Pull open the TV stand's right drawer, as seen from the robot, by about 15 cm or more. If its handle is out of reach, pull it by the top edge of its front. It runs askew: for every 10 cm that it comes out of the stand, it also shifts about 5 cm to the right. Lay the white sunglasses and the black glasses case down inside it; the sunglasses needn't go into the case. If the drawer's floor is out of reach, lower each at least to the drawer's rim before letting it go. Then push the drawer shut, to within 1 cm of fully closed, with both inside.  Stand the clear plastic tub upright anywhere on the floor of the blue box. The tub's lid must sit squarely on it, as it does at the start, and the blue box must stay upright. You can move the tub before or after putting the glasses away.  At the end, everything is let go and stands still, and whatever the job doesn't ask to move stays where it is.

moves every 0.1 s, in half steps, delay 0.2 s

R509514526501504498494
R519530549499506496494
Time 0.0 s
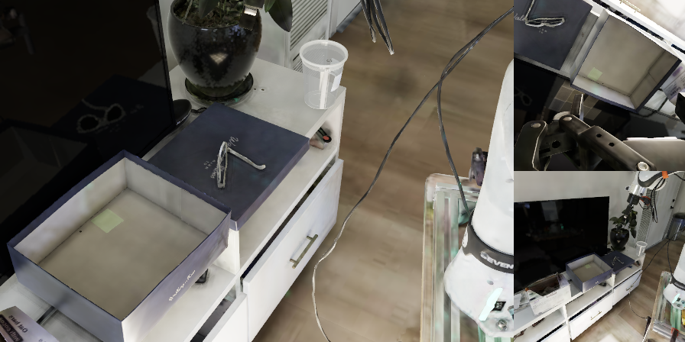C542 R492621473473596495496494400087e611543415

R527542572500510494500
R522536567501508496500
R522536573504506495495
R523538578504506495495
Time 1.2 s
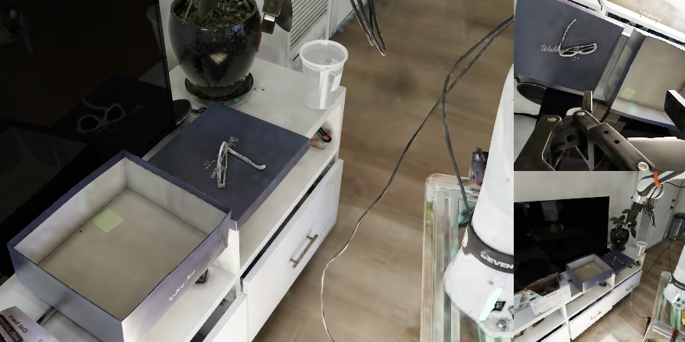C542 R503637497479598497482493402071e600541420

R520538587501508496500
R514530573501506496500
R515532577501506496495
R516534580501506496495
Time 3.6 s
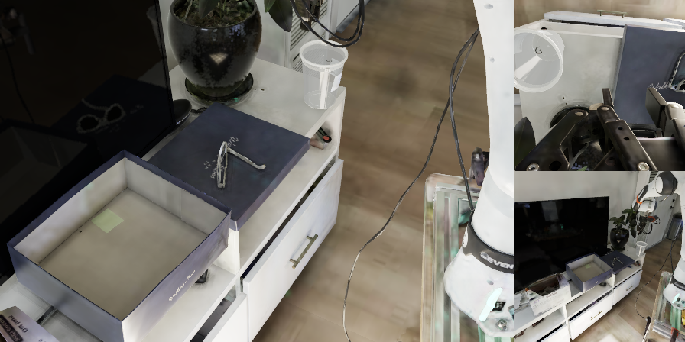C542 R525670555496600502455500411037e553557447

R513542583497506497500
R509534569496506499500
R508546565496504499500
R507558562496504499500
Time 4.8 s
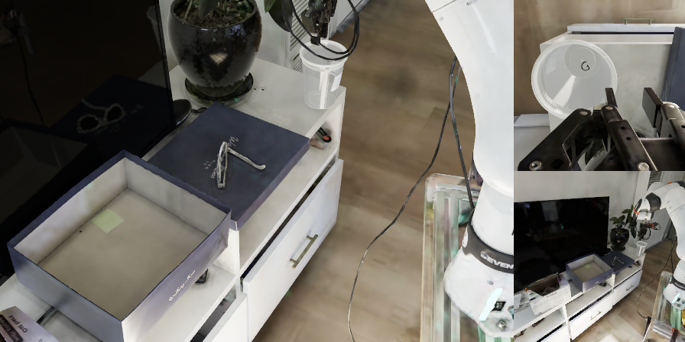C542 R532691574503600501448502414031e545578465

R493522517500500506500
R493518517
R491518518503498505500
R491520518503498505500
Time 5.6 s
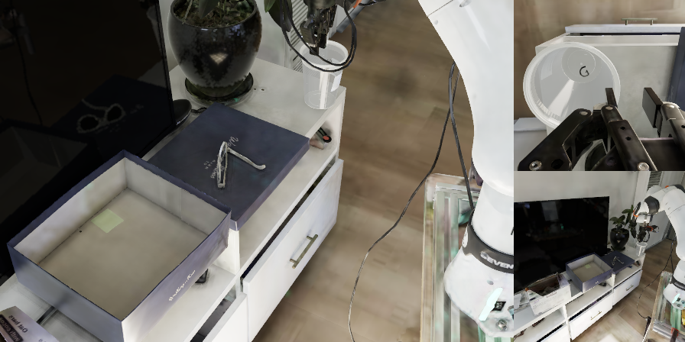C542 R532698574503600500448501415031e544582467

R492500514502498507500
R492500514500498506500
R495500511
R495500509
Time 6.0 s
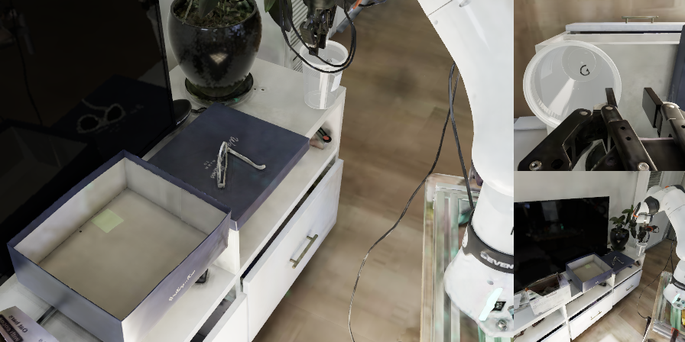C542 R531698575502600501448501415031e544582467

R494502507
R494502507
R494502507
R494502505
R496502505
R496502505
R496502505
R496502505
R494502505
R496500505
R497500503
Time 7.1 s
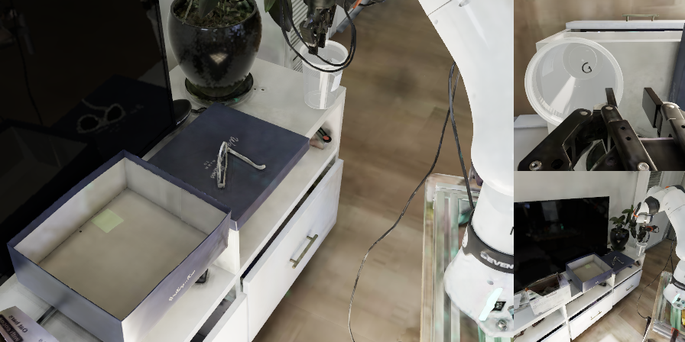C542 R531698576501600501448501415031e544582468

hold
hold
hold
hold
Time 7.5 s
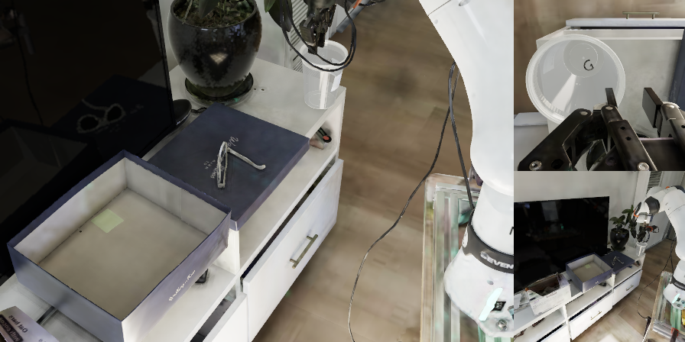C542 R531699577500600501448501414031e545583468

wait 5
R499518502
R498532506
R498540508
R498542508
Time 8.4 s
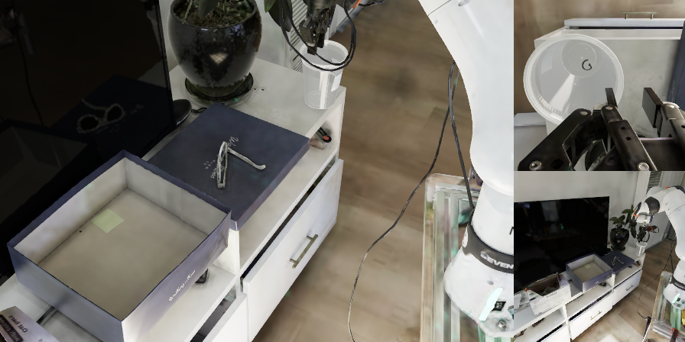C542 R531699576500600500448500414031e545583469

R497536510
R497528512
R499518512
R499516512506500500500
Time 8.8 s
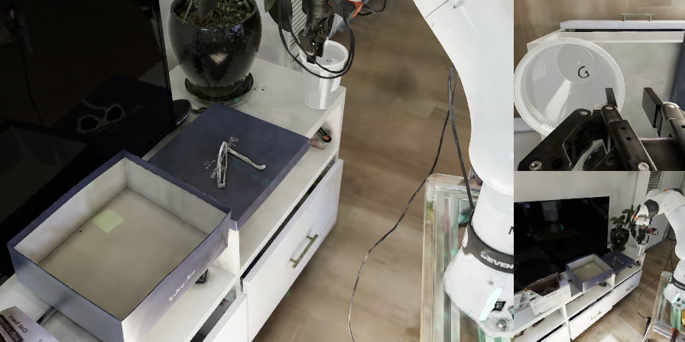C542 R531705576500600498448498415031e544587471

R499516512506500500500
R499518510506500500500
R499518510
R499514510
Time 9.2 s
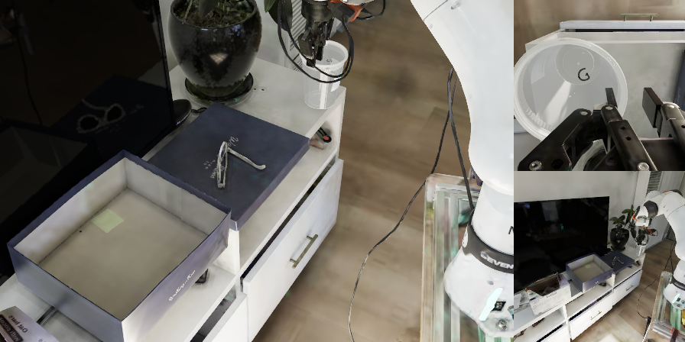C542 R530707576500600498448499415031e544588471

R499508510
R499504510
R499502510
R498502508
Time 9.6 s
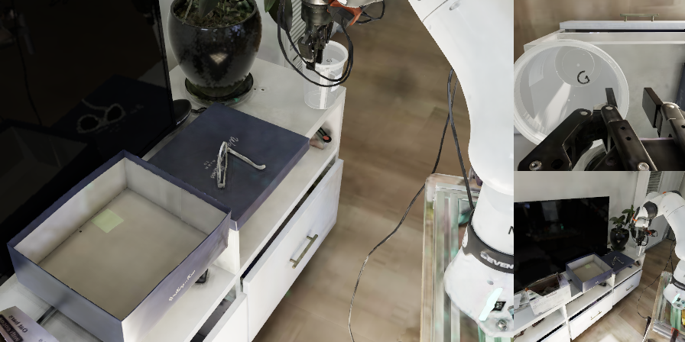C542 R530709576500600499448499415031e544589472

hold
hold
hold
hold
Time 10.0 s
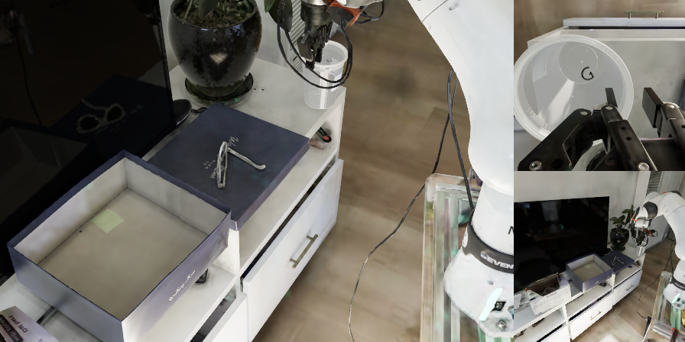C542 R530709577500600501448501414031e544590472

hold
R501500498500500500469
R501500498500500500469
R501500498500500500471
R501500498500500500480
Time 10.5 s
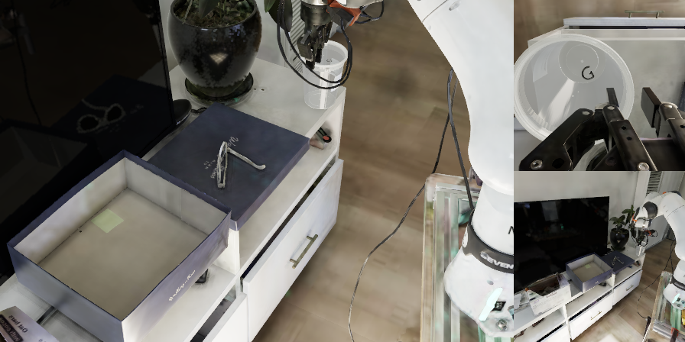C542 R530709577500600501448501414024e544590472

R501500498500500500489
R501500496500500500491
R501500496500500500492
R501500496500500500492
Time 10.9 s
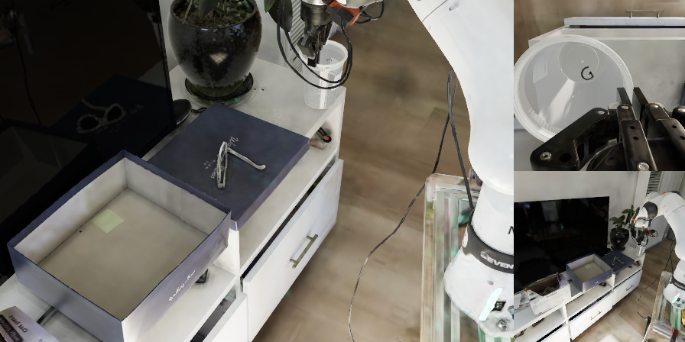C542 R530709578500600501448501414009e544590472

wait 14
R501450498
R501402498
R501356498
R503322497
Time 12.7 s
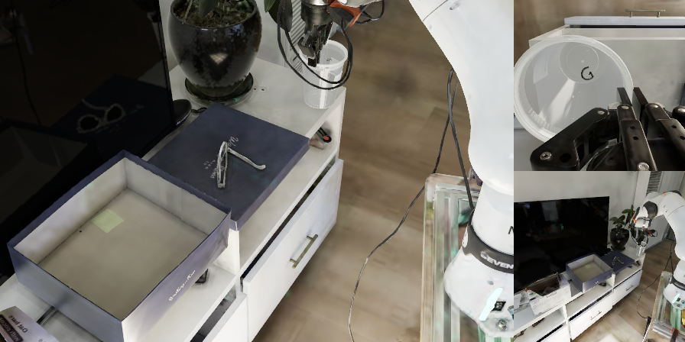C542 R530708578500600502448501414008e544588471

R506360493
R505362483
R503366474495504494492
R485366450498504493492
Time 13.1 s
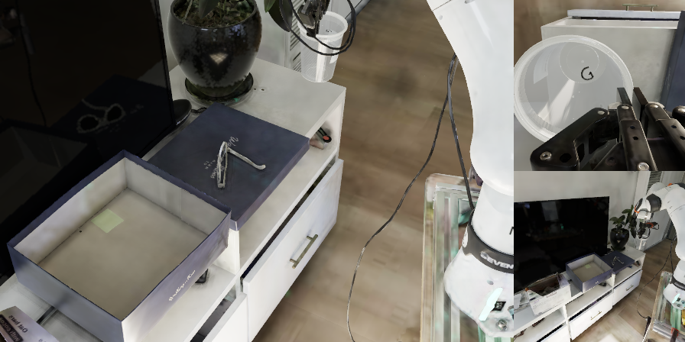C542 R528688578497600502450500413008e547578466

R466364430498506493492
R457394412500506494492
R455426405499508496492
R460452407499508496492
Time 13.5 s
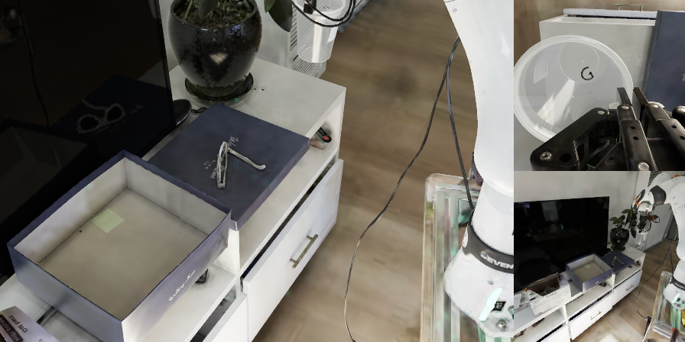C542 R524670573497600502451500413008e549569460

R480470432500508494492
R482476441504508495492
R479480444506508495492
R470480437506508495492
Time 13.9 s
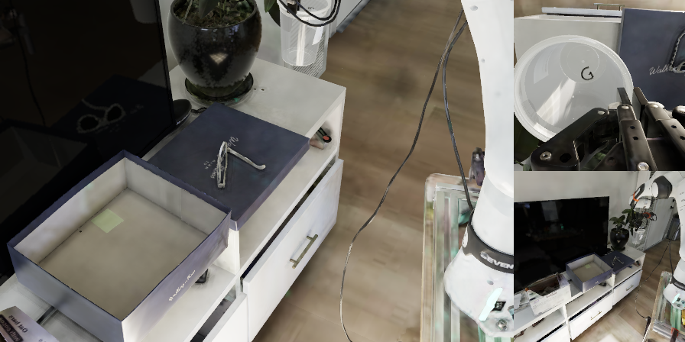C542 R515665558496600499452498413008e550560450

R477478450506508495492
R473476448506508495492
R472476446507508498492
R467476440507510498492
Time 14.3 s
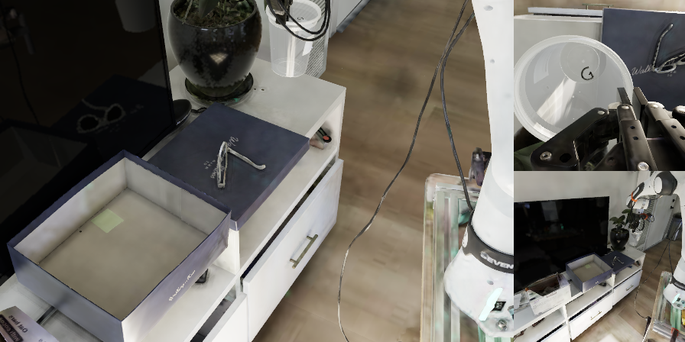C542 R509665548496600499452498412008e551556444

R476478453507508498492
R473476450507508498492
R471476450507508498492
R464478444507510498492
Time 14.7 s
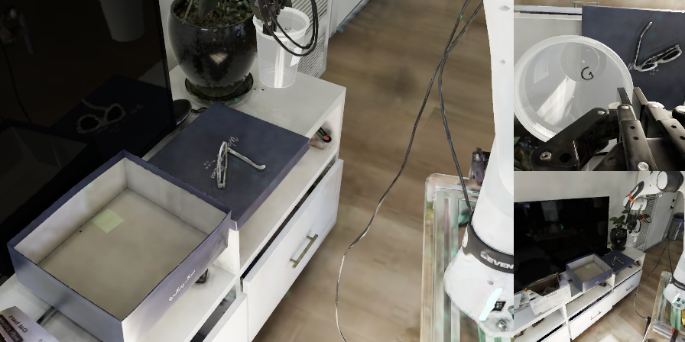C542 R502665538496600500452498412008e553553439

R471478456507510498492
R469478456507508498492
R466478453507508498492
R459478446506508500492
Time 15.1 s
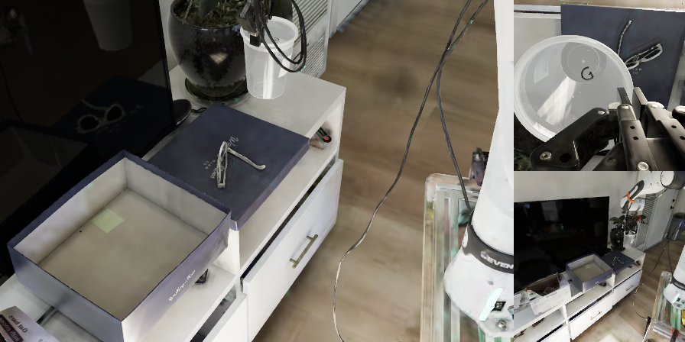C542 R496665527496600500451498413008e555550434

R467478457506508500492
R465478456506508500492
R463478454506508500492
R457478448508510500492
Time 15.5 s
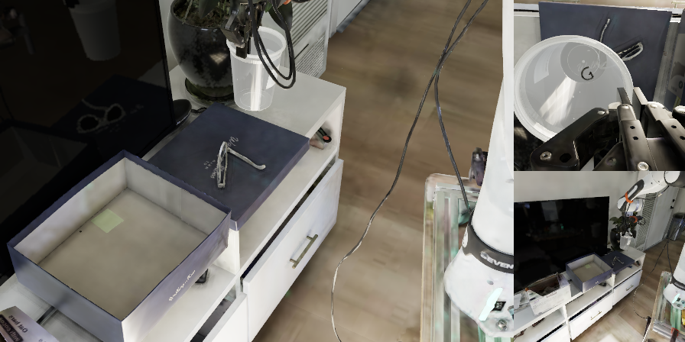C542 R489665517496600500452498412008e557548431

R464478460508510500492
R462478458506508500492
R461478455506508500492
R456478452506508500492
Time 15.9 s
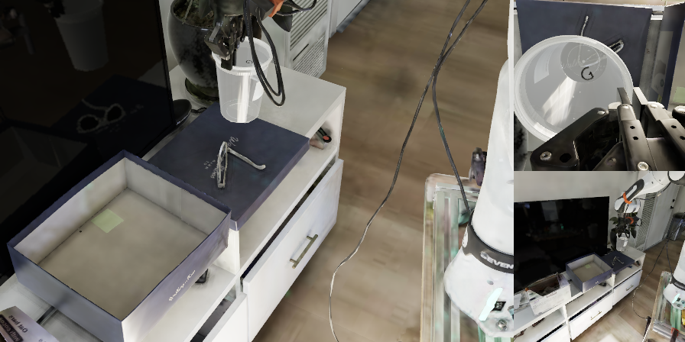C542 R483665507495600501452498413008e559547428

R463478464508510500492
R461480462508510500492
R458480459508510500492
R454480451506508500492
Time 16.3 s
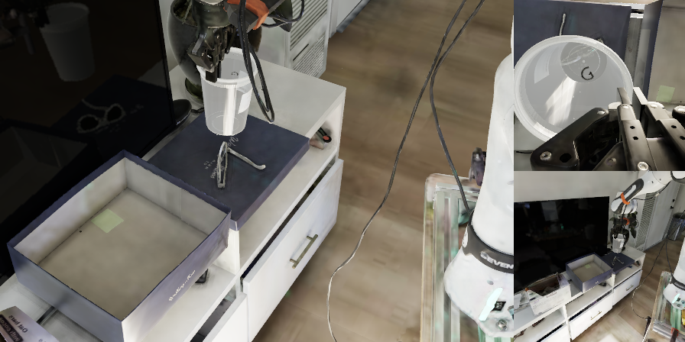C542 R476665496494600501452498412008e559546426

R461480464506508500492
R459480463508508500492
R455480460508510500492
R451482452508510500492
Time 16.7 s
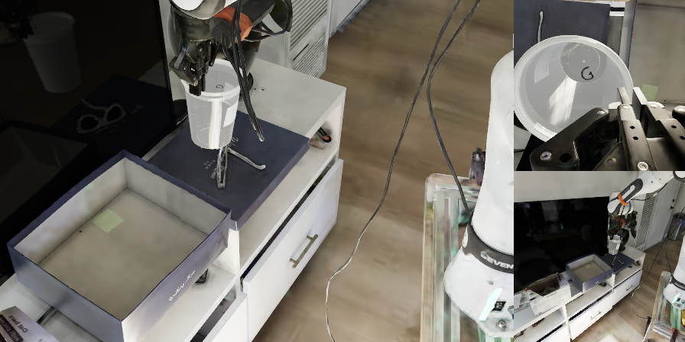C542 R469665486494600501452498412008e559546424

R458482465508510500492
R456482464508508502492
R452482463508508502492
R448482456506510502492
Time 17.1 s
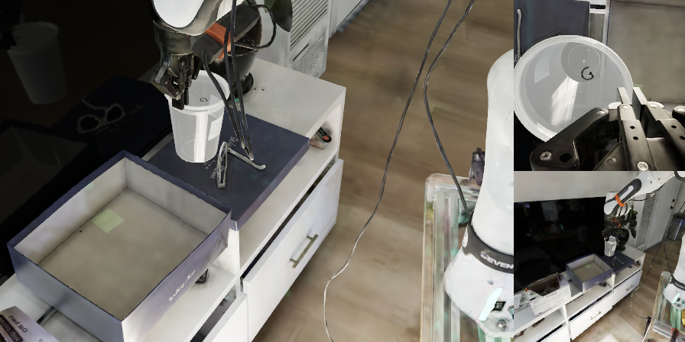C542 R463664476494600502452498412008e559546422

R456484466506510500492
R450484465508510500492
R444482465508510500492
R435484460508508500492
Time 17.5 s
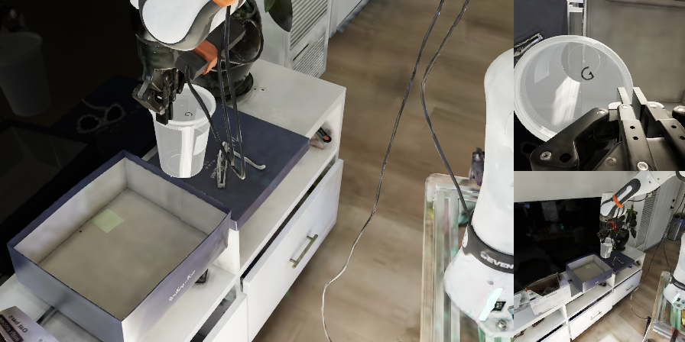C542 R457664465493600501452498413008e558546420

R441484472508508500492
R438490471511510499492
R436496471511510499492
R428498462511510499492
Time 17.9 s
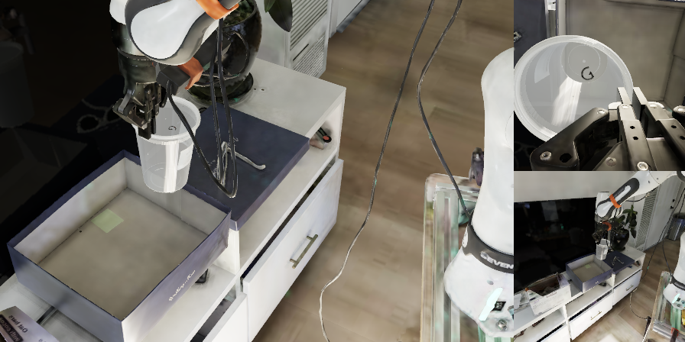C542 R451663455491600501452497412008e557546417

R435498473509510498492
R436514477509510498492
R437532480509510498492
R434544475508510500492
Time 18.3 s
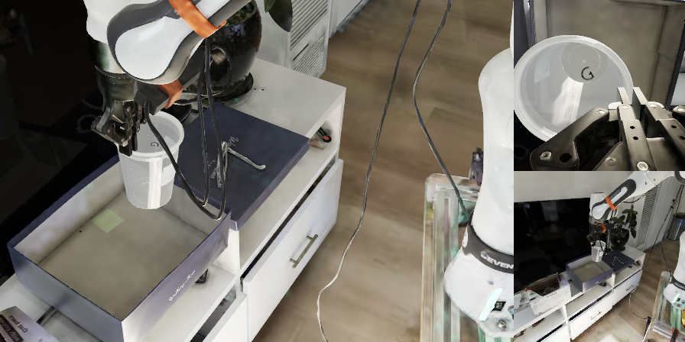C542 R445664445491600502452497412008e553547415

R440538483508510500492
R448552493506510500492
R454564501506510502492
R457578506506510502492
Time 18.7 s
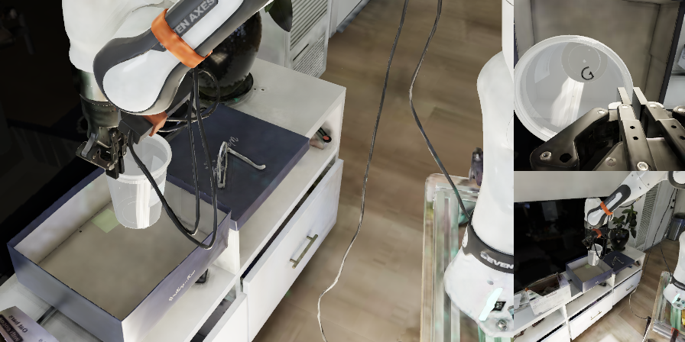C542 R440671438492600504452499412008e547550412

R462566510504510501492
R465572513504510501492
R468576516504510501492
R469580520502508501492
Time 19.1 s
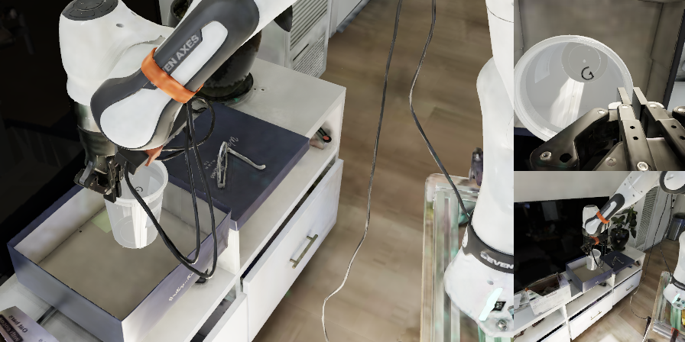C542 R438682436492600505452500412008e541554411

R469570520502508501492
R469564522501508502492
R467552522501506502492
R467544520
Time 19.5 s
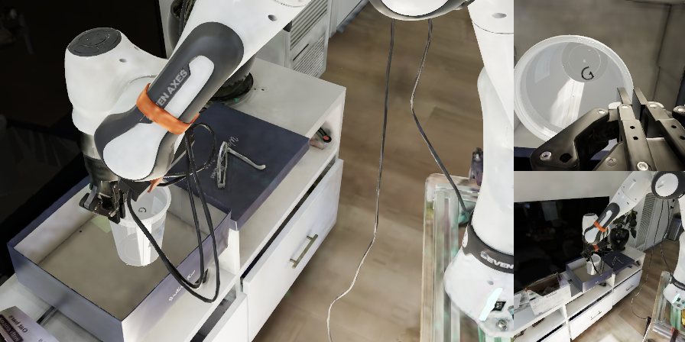C542 R439694436492600505450501413008e535559410

R467536520
R467530520
R469526520
R470516518
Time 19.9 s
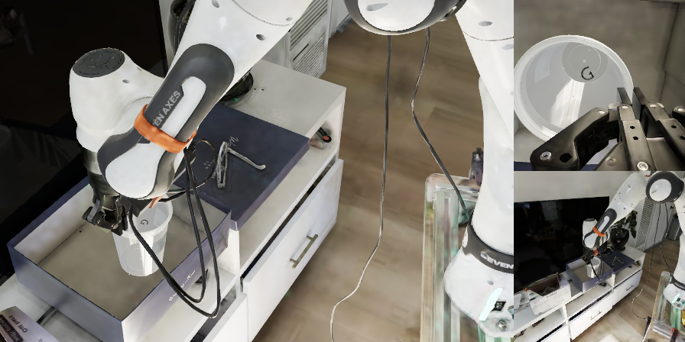C542 R438701436492600506449501414008e531563410

R470516518
R470514518
R470518518
R472520519
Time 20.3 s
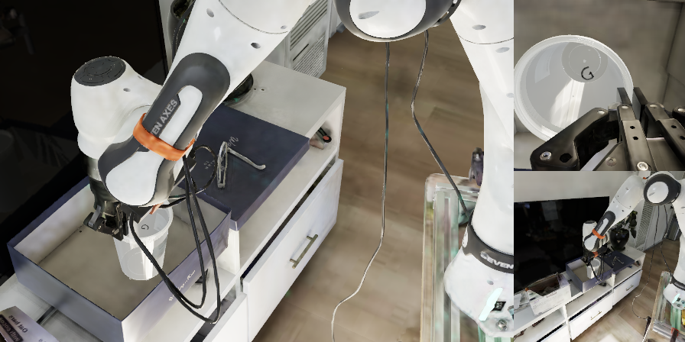C542 R438704436492599506449501414008e529564410

R472516519
R472510519
R470504518
R472504519
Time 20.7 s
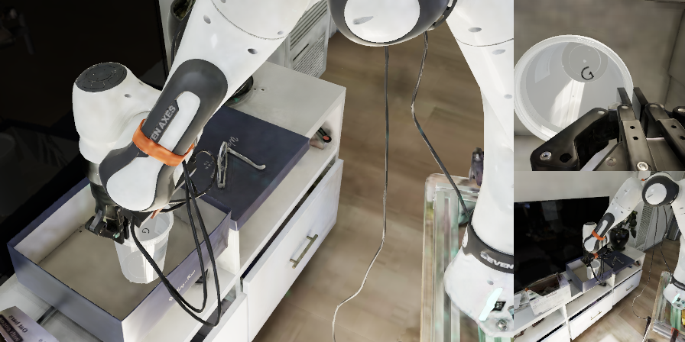C542 R438706436492599506449501414008e528566410

R475504516
R480506513
R480506511
R480506511
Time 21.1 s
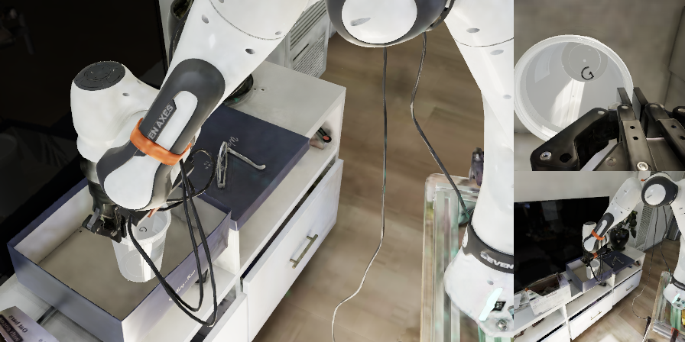C542 R437706437491599506449501414008e528566410

R480506511
R482506511
R482506511
R485506510
R486506511
R489506509
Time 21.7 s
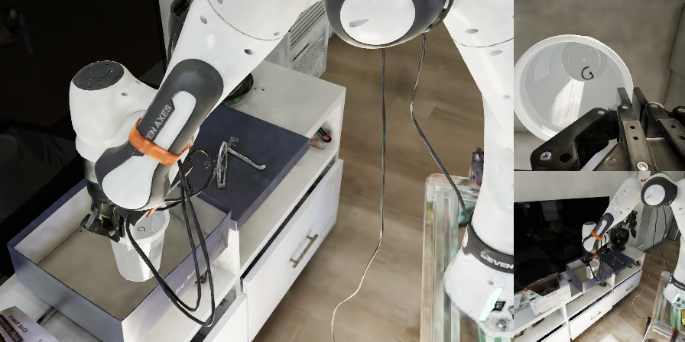C542 R436706437491599506448500414008e527566410

R491506508
R494506507
R494506507
R494506507
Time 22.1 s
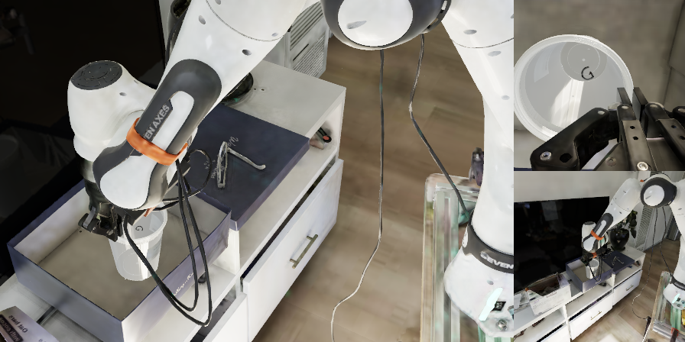C542 R435706437490599506448500414008e527567410

R496506507
R496506505
R498506506
R498506506
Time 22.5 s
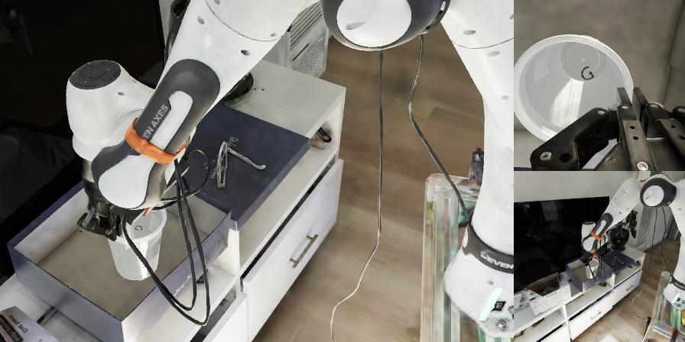C542 R435706438491599506448500414008e527567410

R498506506
R498506506
R498506506
R498504506
R501504504
R501506504
R501506504
R501504504
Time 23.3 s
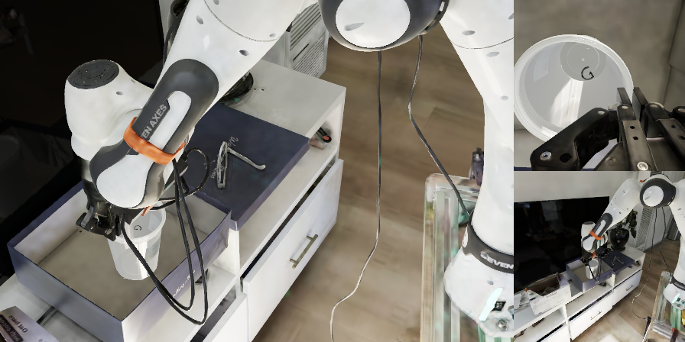C542 R434706438491599506448500415008e527567410

R501504504501500498537
R501504504501500498537
R501504504501500498535
R504502501500500500527
R506502500501500498518
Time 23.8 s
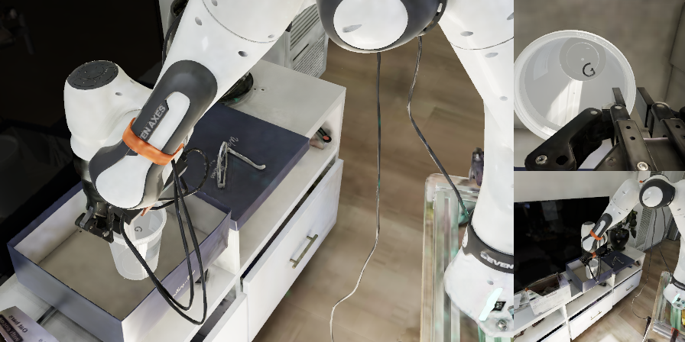C542 R434706438491599506448500414022e526568410

R508500500501500498510
R506498500
R506498500
R506498500
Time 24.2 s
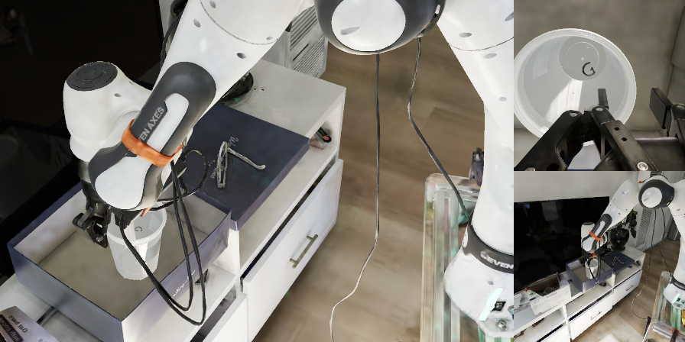C542 R434707438491599506448501414045e526568410

R506498500
R506498500
R506498500
R506498500
R506498500
R518454503498502499500
R531412507498504501500
R554414522493510504500
R576424533490516507500
R593448538485520508500
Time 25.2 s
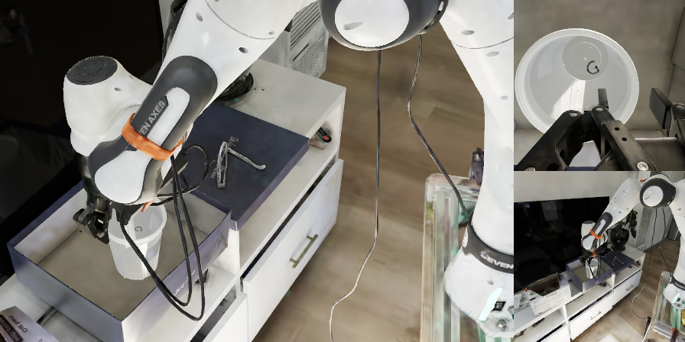C542 R435703440491599506447500415045e528566411

R580466527488516507500
R575476530489516509500
R571478527488516511500
R576480531486518513500
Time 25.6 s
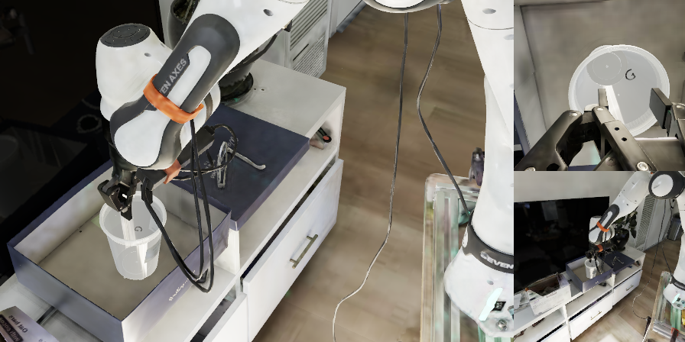C542 R446698447491600501440496420045e535559415

R560478524490514514500
R561476528490516514500
R564476529490518514500
R573478536487520515500
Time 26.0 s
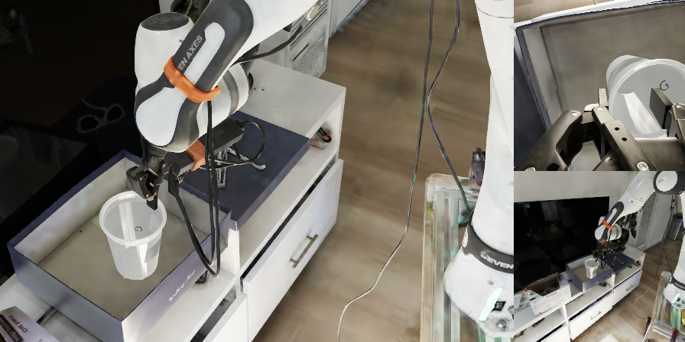C542 R456699453489599496433489426045e540556419

R559478528492514512500
R561482533492516512500
R563486535492518512500
R570490539490520514500
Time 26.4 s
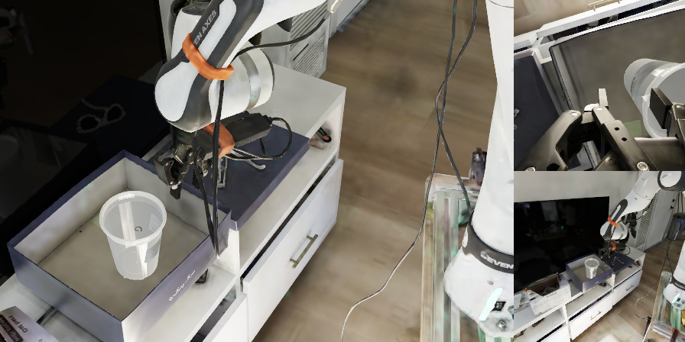C542 R466699458485598490428482433045e544553423

R557488533494516513500
R558494536494516513500
R560498536492518512500
R567506542492522512500
